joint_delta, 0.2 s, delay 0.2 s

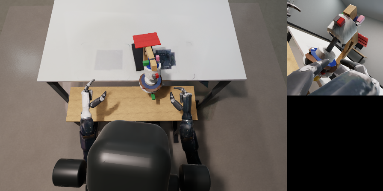R joints -1 -17 10 -23 -12 3 -16, 406 -173 195, 64 77 5, 62 -56 55, 19, tips -1 91 168, 6 135 172, -6 102 117, -26 105 118, -44 107 116. L joints 1 2 9 -28 22 4 -2, 407 201 199, 75 -66 10, 54 69 48, 74, tips -6 61 181, -5 152 188, 9 98 122, 27 101 123, 45 104 119. Camera 12 -37 1085, 37 1 -93, 4 -100 0

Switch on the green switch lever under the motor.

R536552517531532475480488t500504499i500496498r500500500l500500500 L525542576537376496488506t500500500i500499500
